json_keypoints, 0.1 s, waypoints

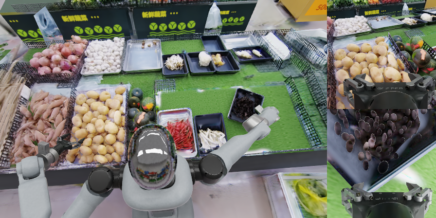R 454 -831 -15, 30 -28 -91, 41 -83 38, 102. L 297 474 285, 76 -29 -58, -35 -94 1, 102. Camera -145 -23 1237, 53 -3 -85, -7 -100 -1
{"right": {"points": [418.9, -797.4, 94.7, 429.3, -780.3, -38.4, 479.6, -880.9, 8.4]}, "left": {"points": [205.7, 508.7, 354.4, 275.9, 417.0, 285.3, 318.1, 531.2, 283.9]}}

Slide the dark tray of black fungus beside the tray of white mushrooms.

{"right": {"points": [403.2, -800.0, 88.1, 410.8, -777.7, -44.4, 460.3, -881.0, -2.9]}}
